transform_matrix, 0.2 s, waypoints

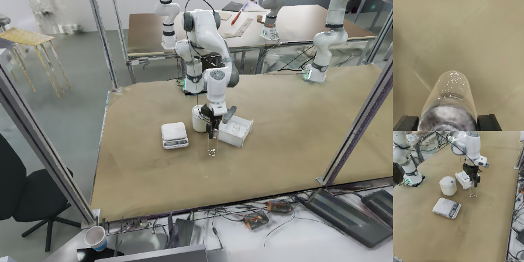R 671 -11 155, 0 0 -100, 77 -64 0, 52. Camera 1590 -277 1051, -72 13 -68, 18 98 0
matrix: 0.643 0.766 0.000 0.671 0.766 -0.643 0.000 -0.011 0.000 0.000 -1.000 0.155; gripper: 0.052

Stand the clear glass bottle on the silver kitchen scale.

matrix: 0.644 0.765 0.000 0.662 0.765 -0.644 -0.001 -0.020 -0.001 0.001 -1.000 0.179; gripper: 0.012
